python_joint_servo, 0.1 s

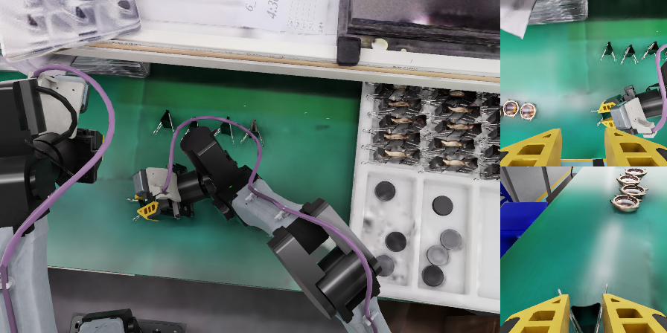R joints 47 127 72 15 -55 -33, 245 227 49, -29 88 -37, 95 31 -1, 18. L joints 12 77 99 -84 6 12, 274 273 309, 49 1 -87, -1 -100 -1, 25. Camera 57 10 1046, 27 3 -96, 10 -100 0
right.servo_j([0.817, 2.218, 1.263, 0.262, -0.953, -0.579])
right.gripper.move(0.018)
left.servo_j([0.213, 1.342, 1.726, -1.458, 0.097, 0.204])
left.gripper.move(0.025)

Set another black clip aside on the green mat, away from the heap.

right.servo_j([0.820, 2.245, 1.274, 0.253, -0.950, -0.581])
right.gripper.move(0.000)
left.gripper.move(0.026)
